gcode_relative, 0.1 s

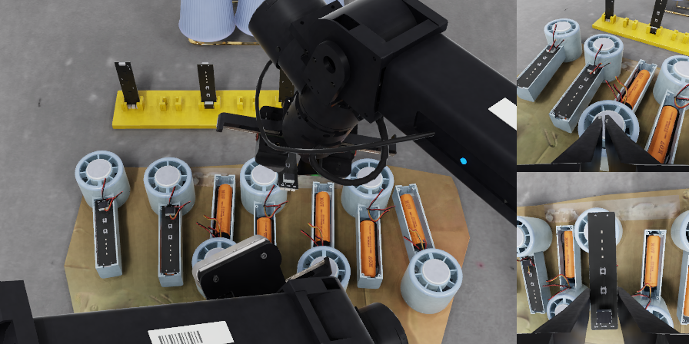R 372 -30 153, 22 19 -96, -4 -98 -21, 20. L 283 40 94, 77 44 -47, 49 -87 -1, 0. Camera 2 -1 700, 55 1 -83, 1 -100 0

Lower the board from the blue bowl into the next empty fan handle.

T1 G91 G1 X-1.5 Y13.0 Z-5.9 A0.3 B0.5 C-0.2 S7.4
